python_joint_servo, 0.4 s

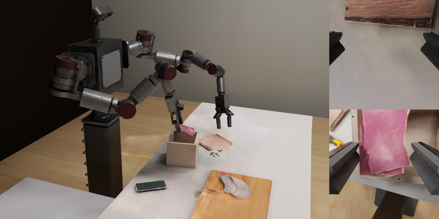R joints 164 -100 -102 -59 22 111 36, 418 -20 185, 19 27 -94, 15 -96 -25, 57. L joints 17 52 -2 -48 -111 53 111, 589 327 59, 21 -42 -88, -75 51 -42, 82. Camera 933 -1681 912, -32 88 -34, 94 34 0
right.servo_j([2.858, -1.751, -1.783, -1.038, 0.384, 1.937, 0.631])
right.gripper.move(0.057)
left.servo_j([0.290, 0.914, -0.038, -0.835, -1.939, 0.918, 1.946])
left.gripper.move(0.082)

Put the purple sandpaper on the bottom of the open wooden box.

right.servo_j([2.852, -1.765, -1.812, -0.979, 0.364, 1.900, 0.628])
right.gripper.move(0.016)
left.gripper.move(0.083)
